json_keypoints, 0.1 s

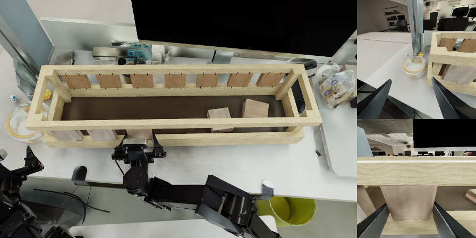R 335 104 135, 100 6 -4, 6 -100 1, 77. L 238 461 186, 92 31 -25, 32 -95 -1, 86. Camera 0 -2 892, 46 -2 -89, 1 -100 3
{"right": {"points": [214.9, 97.5, 139.9, 331.8, 152.8, 134.9, 337.4, 56.0, 135.5]}, "left": {"points": [128.0, 422.8, 216.0, 255.0, 410.4, 185.5, 220.6, 510.9, 186.2]}}

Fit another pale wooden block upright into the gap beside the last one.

{"right": {"points": [215.0, 97.7, 138.9, 331.6, 157.9, 133.3, 337.8, 51.3, 134.9]}, "left": {"points": [128.0, 422.8, 216.1, 255.1, 410.1, 185.6, 220.5, 511.1, 186.2]}}
